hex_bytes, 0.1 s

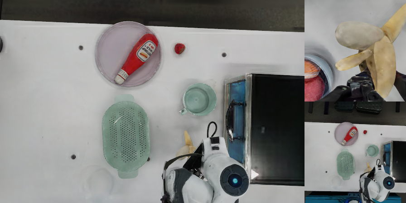R 205 975 -167, 0 100 0, 63 0 78, 30. Camera 1058, 3 100 4, 100 -3 0

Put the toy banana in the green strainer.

83B7F0758800800800FFE
